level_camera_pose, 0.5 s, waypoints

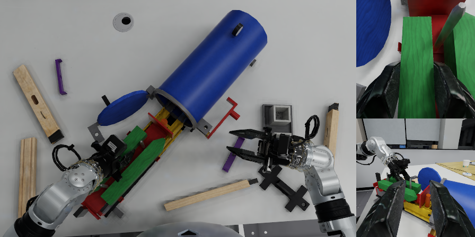R 109 634 102, -96 -17 20, 20 2 98, 27. L -119 745 105, 44 73 52, 76 0 -65, 30. Camera 839, 0 97 23, 100 0 0
R527658276404483520520502598027 L470686276544573552576500435030

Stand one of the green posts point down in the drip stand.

R511657284404473507498530595055 L476659287566558547566485426015
